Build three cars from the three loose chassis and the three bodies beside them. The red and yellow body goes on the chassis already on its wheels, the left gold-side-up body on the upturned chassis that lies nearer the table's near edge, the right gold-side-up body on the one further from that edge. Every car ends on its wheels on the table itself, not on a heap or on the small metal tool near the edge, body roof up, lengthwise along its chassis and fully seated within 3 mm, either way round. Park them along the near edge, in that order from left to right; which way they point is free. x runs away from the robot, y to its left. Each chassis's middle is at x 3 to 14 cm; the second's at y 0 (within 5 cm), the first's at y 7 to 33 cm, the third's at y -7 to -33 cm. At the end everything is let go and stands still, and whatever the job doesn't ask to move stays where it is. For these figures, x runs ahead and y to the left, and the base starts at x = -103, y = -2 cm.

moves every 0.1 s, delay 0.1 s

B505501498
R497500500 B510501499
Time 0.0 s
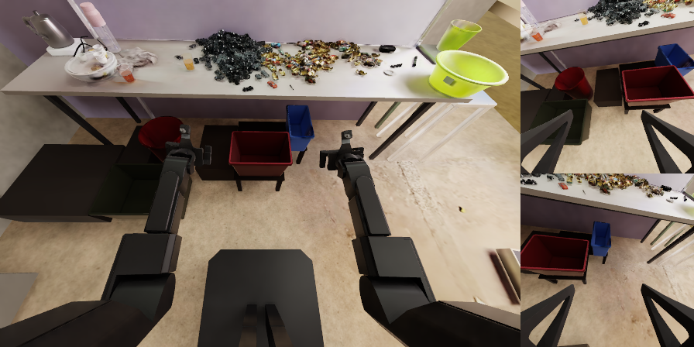C560 R580628351510556582599483499099e585602234 L442626353492554584599515500099e436602236

R497500500 B515502499
R497500500 B519502499
B520503499
B520503499
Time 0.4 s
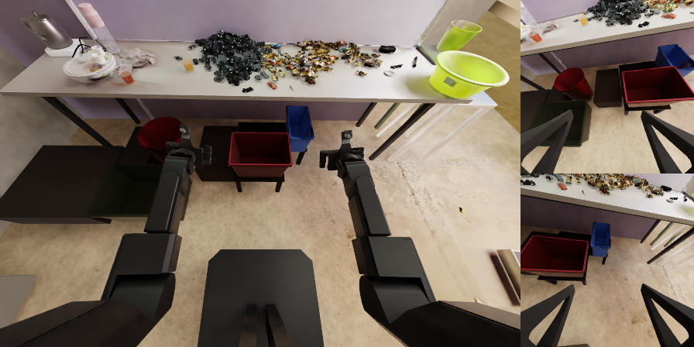C561 R580631349510556582599483499099e584605232 L442628352492554584599515500099e435605234

B520503499
B520503499
B520502499
B521502500
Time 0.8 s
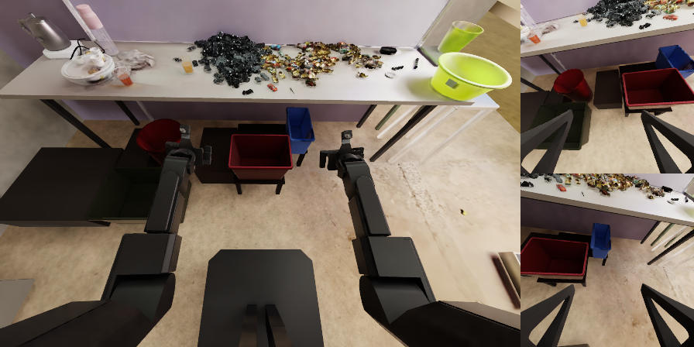C561 R578630352510556582599483500099e583604235 L440628353492554584599515500099e434604236

B521502500
B521503499
B521503499
B520503499
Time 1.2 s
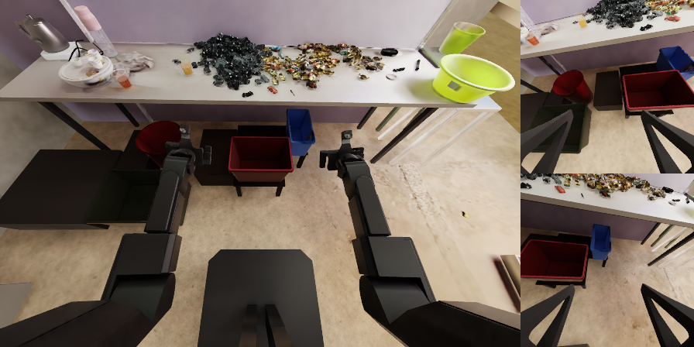C561 R575631350511556582599483499099e579605233 L437628353493554584599515499099e430605235

B520503499
B520503499
B520503499
B520503499
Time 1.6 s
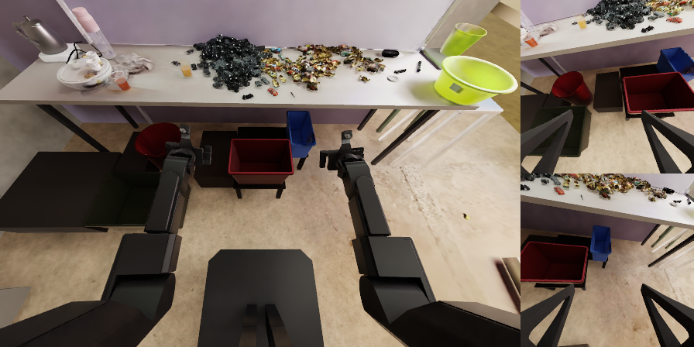C560 R578631351511556582599483499099e582605234 L440628355493554584599515499099e433605237

B520503499
B520503500
B521503500
B521503499
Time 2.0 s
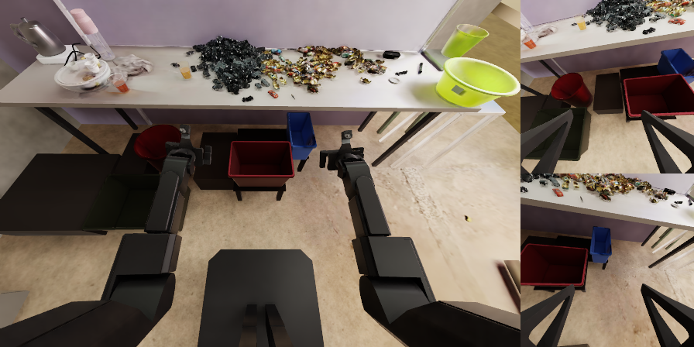C560 R576629352510556582599483500099e581604235 L438627353492554584599515500099e432604236

B521503499
B520503499
B520502499
B520502499
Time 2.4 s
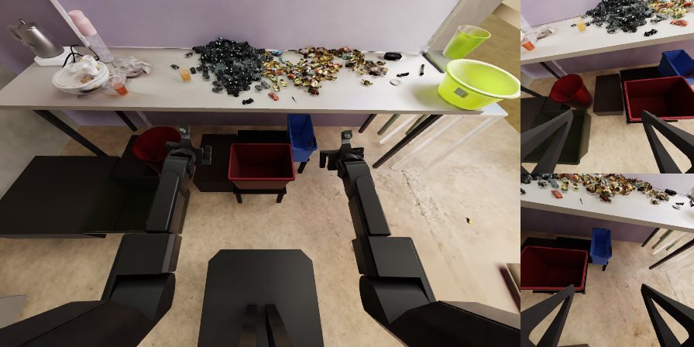C561 R575632348510556582599483499099e579607231 L437630350492554584599515499099e430607233

B520502499
B520503499
B520503500
B520503500
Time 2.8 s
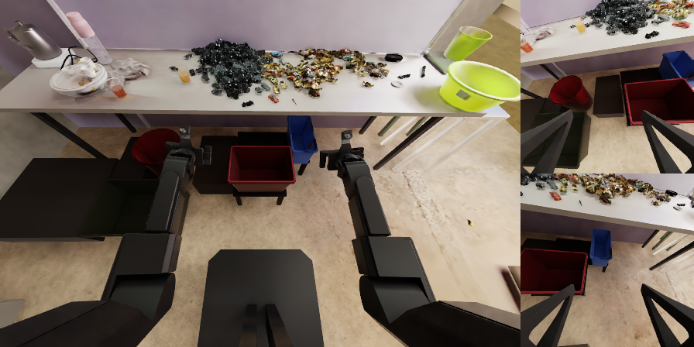C561 R579628348510556582599483499099e584603231 L442626351492554584599515499099e435603233

B521503499
B521503499
B521503499
B520503499
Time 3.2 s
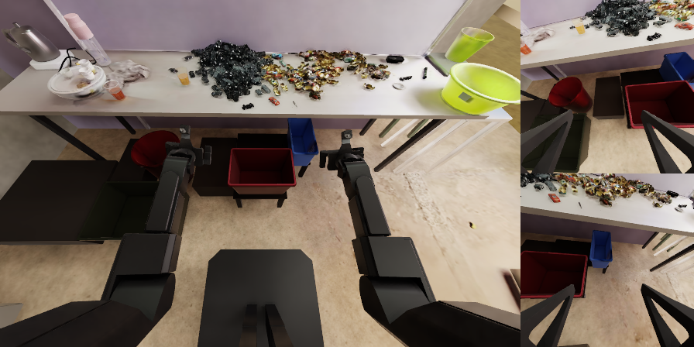C560 R578630353510556582599483499099e582604236 L440628356492554584599515499099e433604238

B520503499
B520503499
B520503500
B520503500
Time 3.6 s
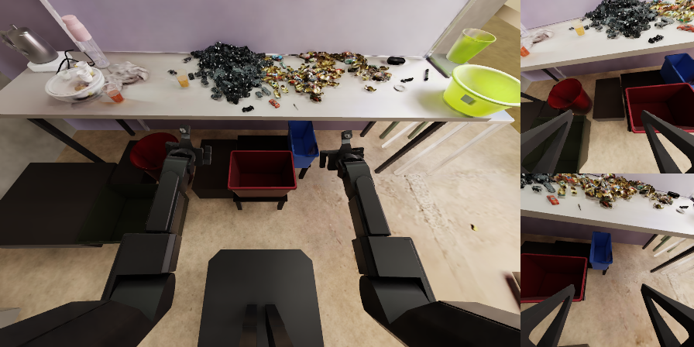C561 R577630350510556582599483499099e582605233 L439628352492554584599515500099e433605235

B520502499
B520502499
B521502499
B521503499
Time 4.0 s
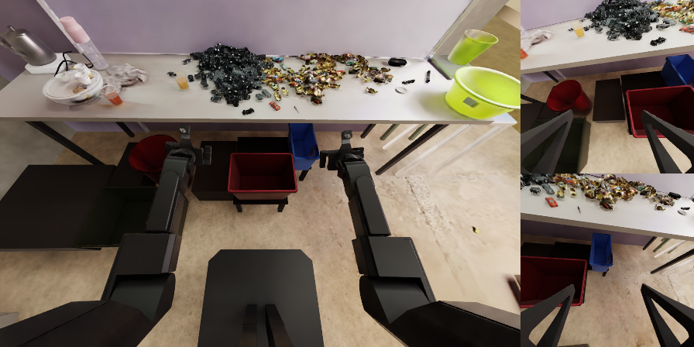C561 R578631351510556582599483500099e583606234 L440629353492554584599515500099e434606235

B521503499
B521503499
B520503500
B520503500
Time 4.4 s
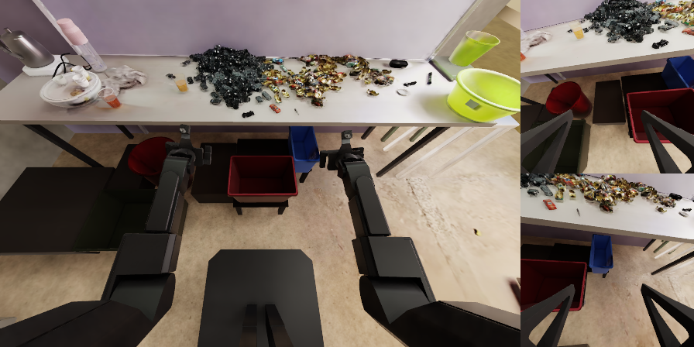C561 R577632350510556582599483499099e581606233 L439629353492554584599515499099e432606235

B520503499
B520503499
B520503499
B520503499
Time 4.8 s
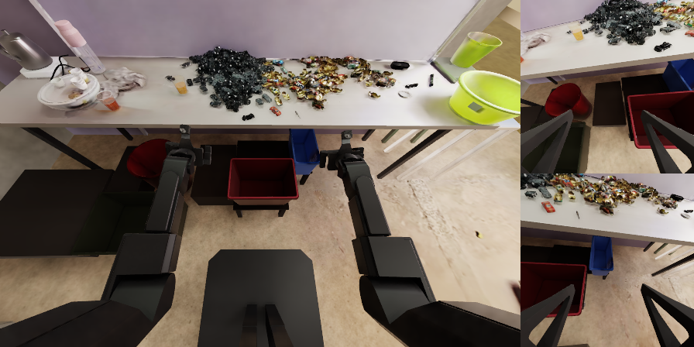C561 R575631350509556582599483500099e581605233 L437629351491554584599515500099e432605234

B520503499
B520503499
B521503500
B521503500
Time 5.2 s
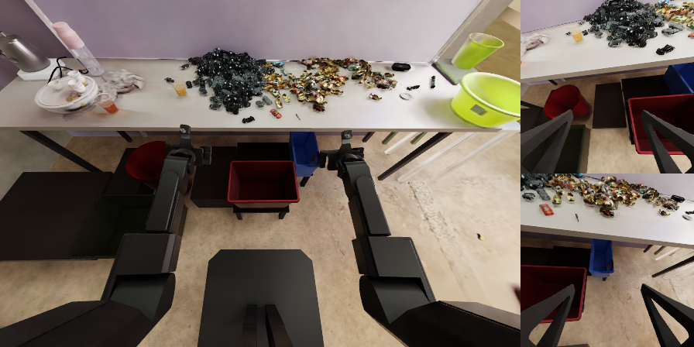C561 R574636352510556582599483499099e579610235 L436633354492554584599515500099e430610236

B521502499
B520502499
B520502499
B520503499
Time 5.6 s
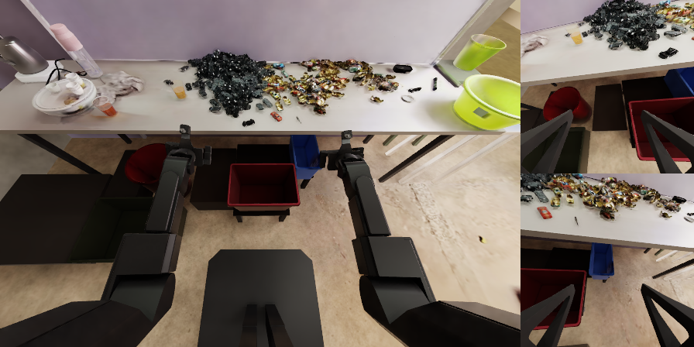C561 R581633350510556582599483500099e586607233 L443630352492554584599515500099e437607234

B520503499
B520503499
B520503500
B520503500
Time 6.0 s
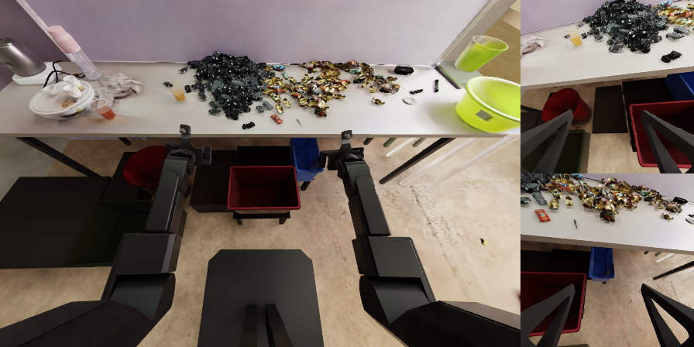C561 R576632352510556582599483500099e581606235 L438630353492554584599515500099e432606236

B520503499
B521503499
B521503499
B521503499
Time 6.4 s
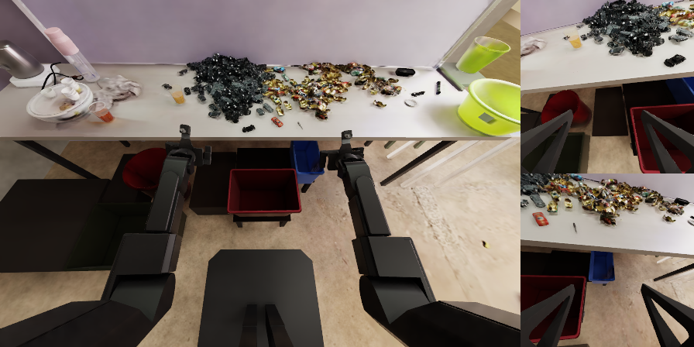C561 R582634351509556582599483500099e588608235 L444631352491554584599515501099e439608235

B521503499
B520503499
B520503499
B520503500
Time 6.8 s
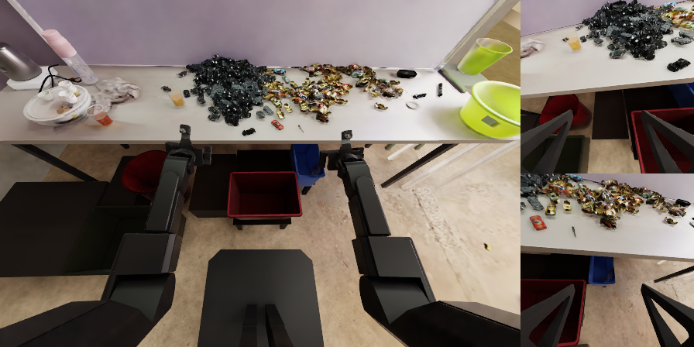C561 R577629348511556582599483499099e581604231 L439627351493554584599515499099e432604234

B520502500
B520502499
B520502499
B520503499
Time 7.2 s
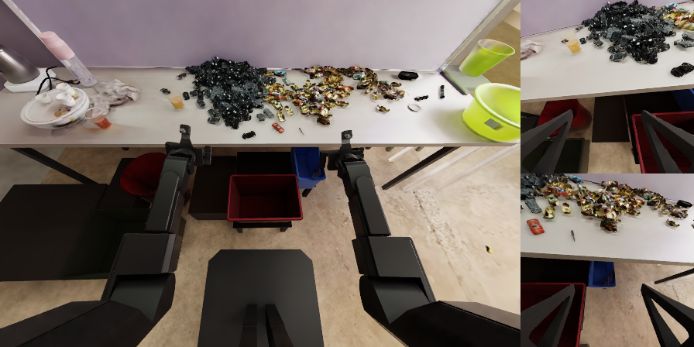C561 R580631351509556582599483500099e586605234 L442628352491554584599515501099e437605234

B520503499
B521503499
B521503500
B521503500
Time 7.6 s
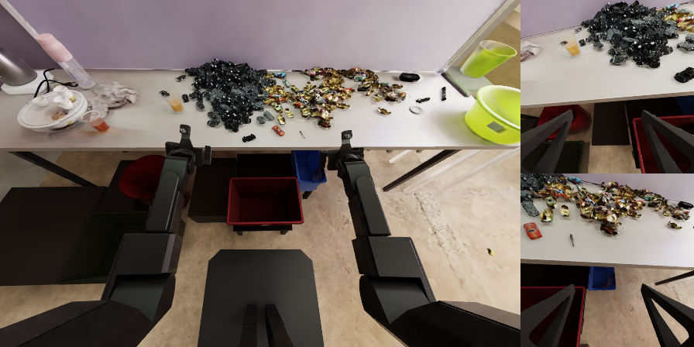C561 R577632348511556582599483499099e581606232 L439629352493554584599515499099e432606234

B521503499
B520503499
B520503499
B520503499
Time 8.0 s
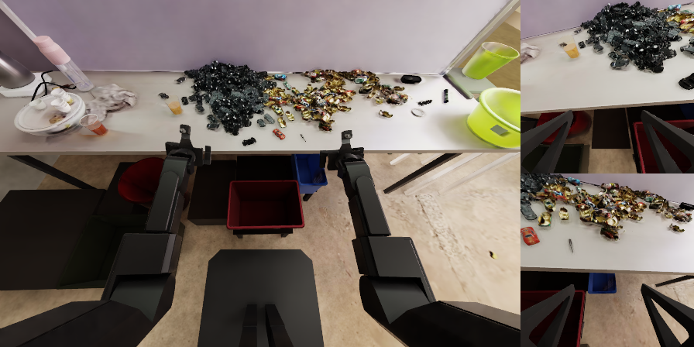C562 R578633350510556582599483500099e584607233 L440631351492554584599515500099e434607233

B520503499
B520503500
B520503499
B520503499
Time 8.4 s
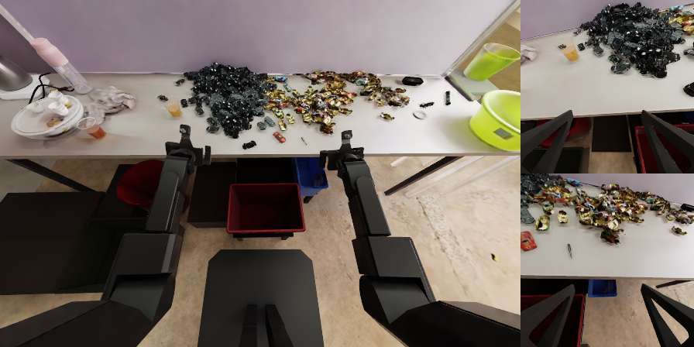C561 R570634350509556582599483500099e576608234 L432631352491554584599515500099e427608234

B520502499
B521502499
B521502499
B521503499
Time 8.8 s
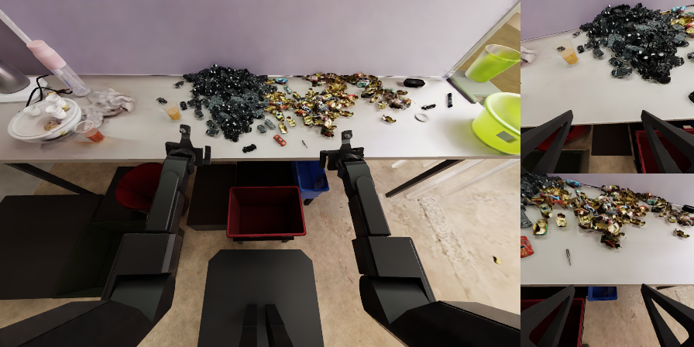C561 R578632348511556582599483498099e581607231 L440630351493554584599515499099e432607234

B520503500
B520503500
B515503499
B510502500
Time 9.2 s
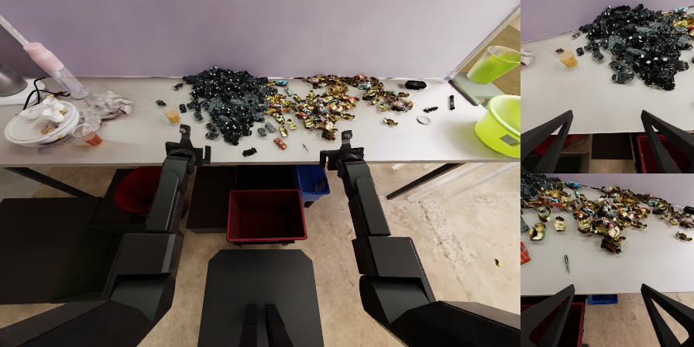C561 R574633348511556582599483499099e578607230 L437631351493554584599515499099e429607233

B506501500
hold
hold
hold
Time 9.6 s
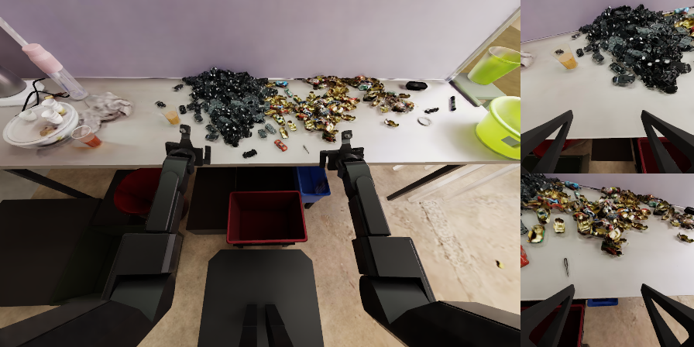C561 R575633347511556582599483499099e578607230 L437631350493554584599515499099e429607233

hold
R495489503498497500460 L504492500498504501460
R489478505496495500460 L508483501496508501460
R483458512496492500461 L509467504496513502461
R478446517495489500482 L508454508497516503481
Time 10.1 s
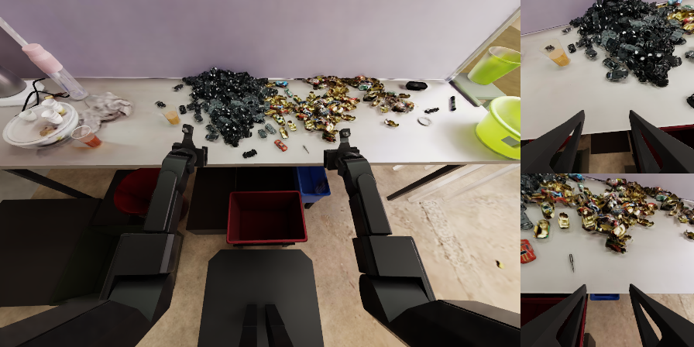C561 R571631346507563577599484504056e579607232 L440630348500561580599514490057e427606234

R478441519497488500500 L508449509498517504500
R478444517496489500500 L511452508497517504500
R475452516495489499500 L513457506496516504500
R471454519496489499500 L513458507496516504500
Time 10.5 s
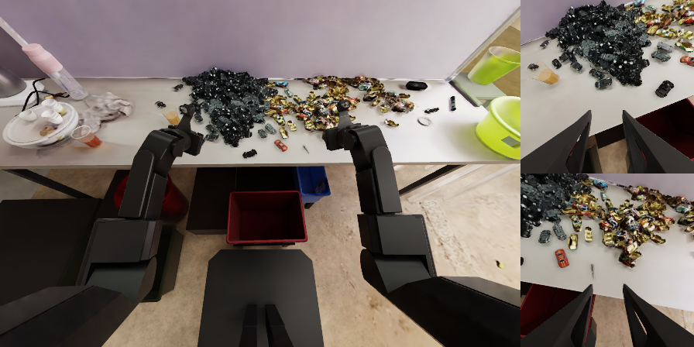C561 R560610352492572569596488524044e581602247 L446613350518569570592514462045e418601243

R470464518495490499500 L513465506496515503500
R470473517496491500500 L511472506497512503500
R470483514495492501500 L511480504497511503500
R469487513494493501500 L513484503496511503500
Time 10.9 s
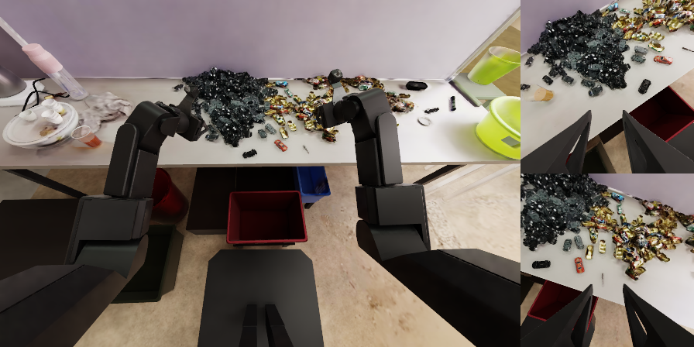C561 R550597359484577562593490536044e579597262 L453602351530574560582513444045e414596254

R468485515494493501500 L513485504495511503500
R468484515495492501500e497480533 L512487506495510502500
R468485515495492500500e499477533 L512489506495510503500e485478525
R473487515494492498500 L513490505495511503500e483474526
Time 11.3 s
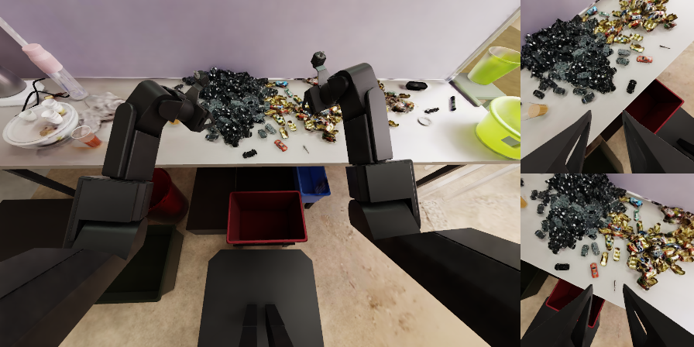C561 R536591364477581554588495546044e575591274 L462596352539578550571509430045e412590263

R475487515494493499500 L508491504495510505500
R472487514494493500500 L510490505495509503500
R469489512494493501500e495474527 L514492503495509502500e489474524
R476490511495495500500e501474525 L513492504495508502500e486471523
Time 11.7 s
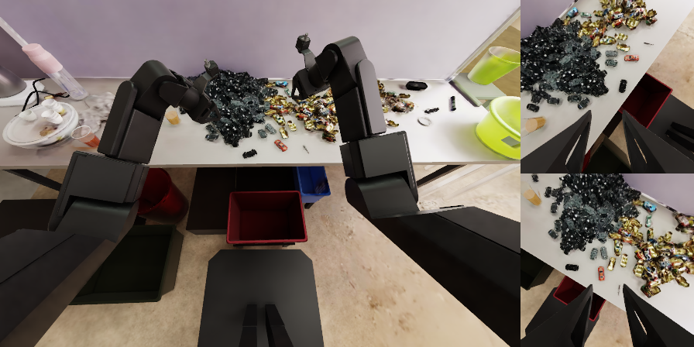C561 R528585369472584545584499554044e573584284 L467592352543581539561506421045e409583271

R486493510497496497500 L502495503497507505500
R496498506497498498500 L497499504497502503500
R498502502 L501499502496503502500e489479511
R498502500e513489505 L506497501497505501500e487473514
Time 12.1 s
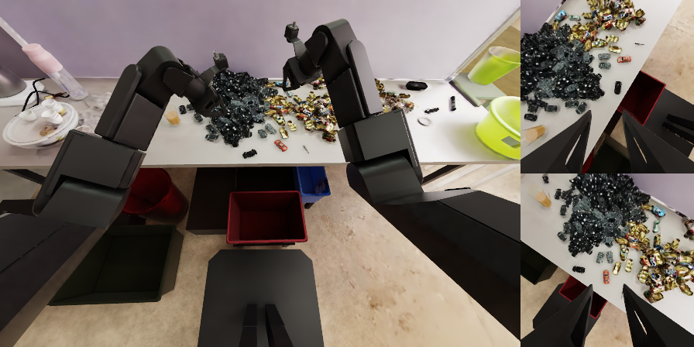C561 R523583372471587541582501557044e573576291 L473589352546584530553502415045e407575278

R498501500e517487505 L498494505499504504500
R508501502501500496500 L498497503497503502500
R507500502 L501500502497503502500e493479511
L503498503497503501500e491475512
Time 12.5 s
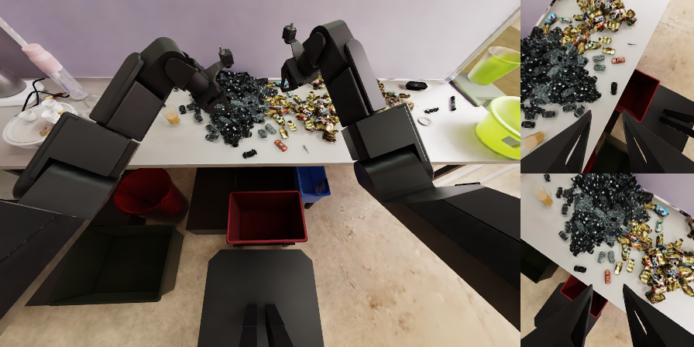C561 R521583372470587540581501558044e576573292 L476587352547585525547500412045e405568283

Re515488504 L497496504498503504500
Re518485505 L495498504498501502500
R507500501501500497500 L497502501e494486504
L497502501e494488503
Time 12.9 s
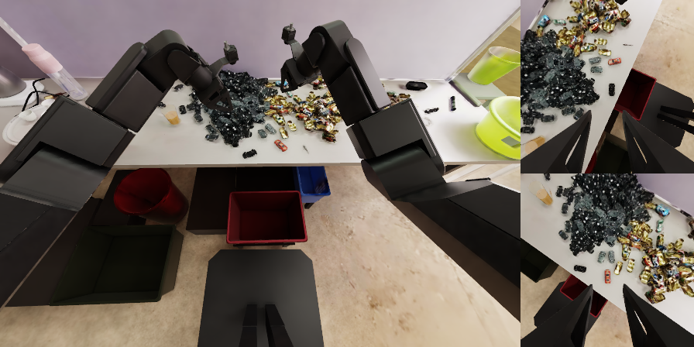C561 R522583372471587540582501558044e579571293 L477586353547586522543499410045e404562286

R498500499 L491500503
R498500499 L493500503
R498501499 L493500503
L494499503
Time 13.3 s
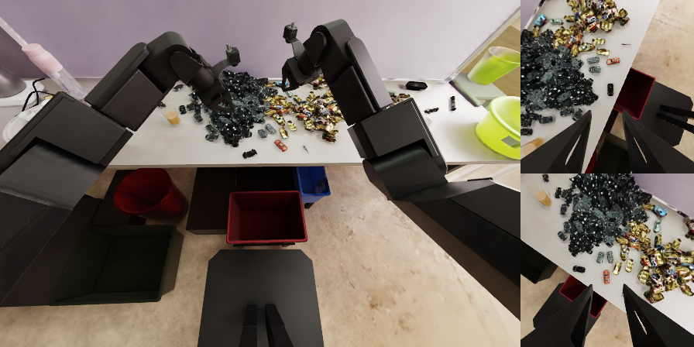C561 R521583372470587540581501558044e580571293 L477586353546586522543500410045e403560286

L494499502
L497499502
hold
hold
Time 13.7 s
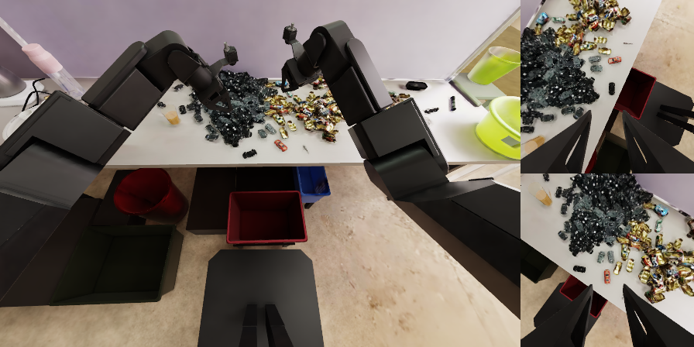C561 R522583372470587540582501558044e580570293 L475586354545587522544500410045e402560286

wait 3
R500507500e500507500 L500507500e500507500
R500514500e500514500 L500514500e500514500
R500520499e500520501 L501521499e500520500
R501527500e500527500 L502528498e500528500
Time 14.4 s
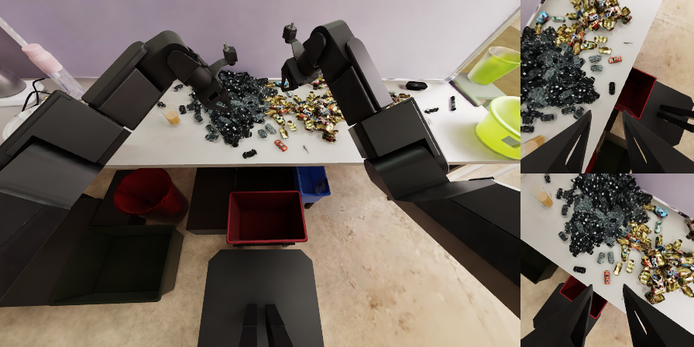C561 R522583372470586540582501558044e580571293 L475586354545587522544500410045e402561286

R500534499e500533500 L501533499e500533500
R500538500e500537500 L501538498e500538500
R500540499e500540501 L501541498e500541500
R501543499e500544501 L503544497e500544501
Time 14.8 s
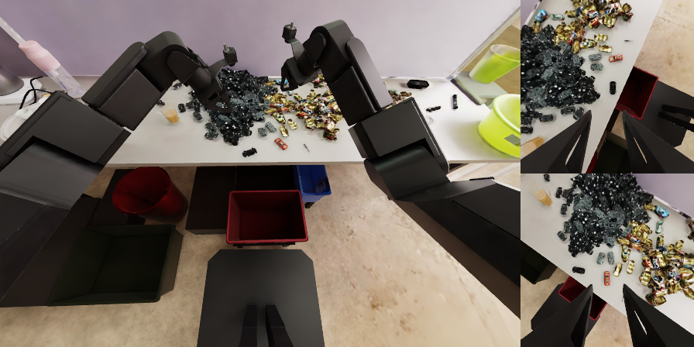C562 R525585371470586541581500559044e584572291 L478589352544587522544501410045e407562284

R501545499e501546502 L504543498e499544502
R500543499e501547504 L506542498e499546504
R498541499e501548506 L508542498e499547506
R497542499e502550507 L510543497e499549507
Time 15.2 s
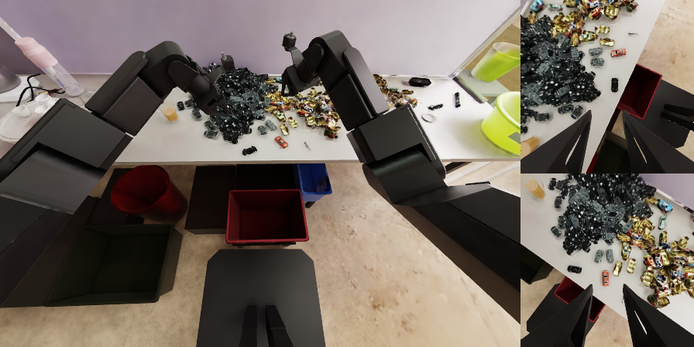C560 R526587376471586541581499559044e584572296 L476590358543587523545501411045e407562288

R498543499e502552509 L510543496e498550508
R498536499e504547510 L510535497e496545509
R498535499e505549511 L509535497e495545510
R498530500e505545512 L510530498e495541511
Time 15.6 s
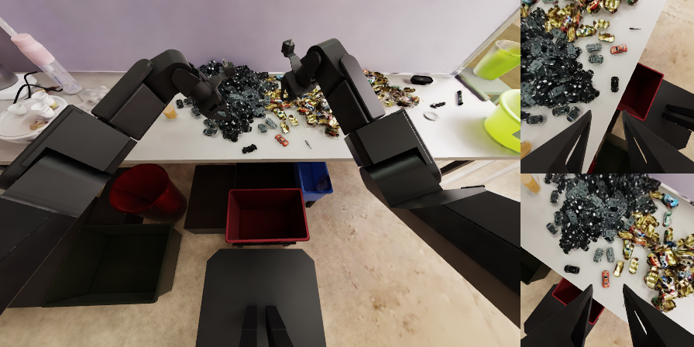C560 R525594373471586541581500559044e582577292 L476597355543587522545501411045e407568285

R498526500e505541512 L510527498e495538511
R498530500e505546512 L510531497e494542511
R498529500e505543511 L510529497e495540510
R498532499e505547512 L510532497e495543511
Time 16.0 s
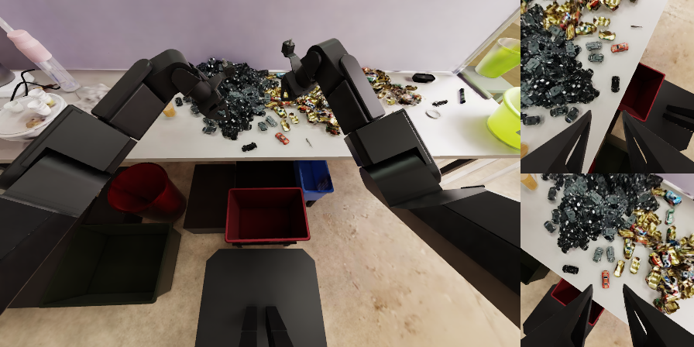C561 R525590371471587541581500559044e582574289 L475594353543587523546500411045e406564282

R498529499e505544512 L510529497e495540511
R498532500e505547512 L510533497e495544511
R497530500e505544512 L510530497e495541511
R498527499e505541512 L510527497e494538511
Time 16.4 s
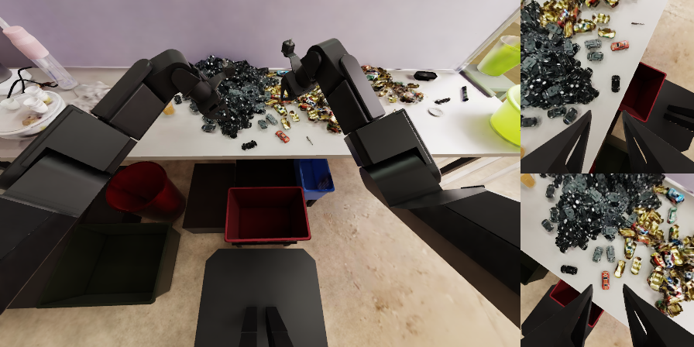C561 R524589376470586541581500559044e581572294 L474592357543587523546501411045e406563286

R498531499e505545512 L510531497e494542511
R498529499e505543512 L510528497e494540510
R497532499e505546512 L510532497e494543511
R498529500e505543512 L510529497e494540511
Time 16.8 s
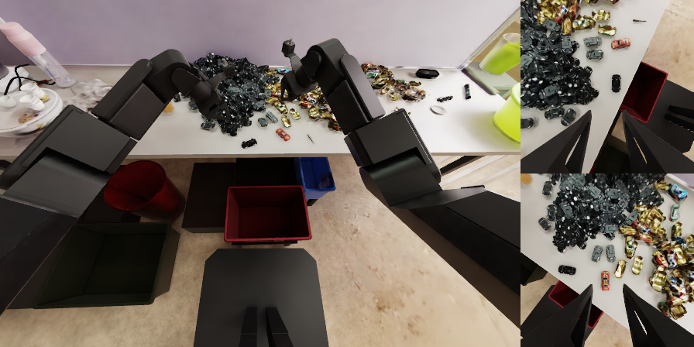C561 R524590375471587541581500559044e581573294 L474594357543587523546501411045e406564286

R498533499e505547512 L510533497e494544511
R498529499e505544512 L510530497e494541511
R498526499e505541512 L510527497e494538511
R497530499e505545512 L510531497e494542511
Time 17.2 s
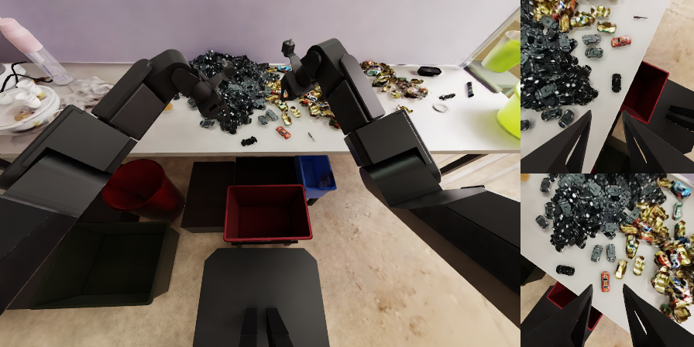C561 R525590373471587541581500558044e581573291 L475593355543587523545500411045e406564284

R498529500e505543512 L510528497e494540510
R497532499e505547512 L510532497e494543511
R498529500e505544512 L510529497e494540511
R497532499e505547512 L510533497e494544511
